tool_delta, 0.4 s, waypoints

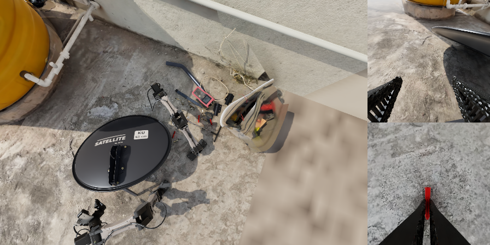R -232 1280 488, -26 87 42, 85 0 53, 9. L -583 1004 -364, -59 55 59, 69 -4 72, 94. Camera 1301, 0 99 17, 100 0 0

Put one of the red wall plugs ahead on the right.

R506500499501502499491 L500500500
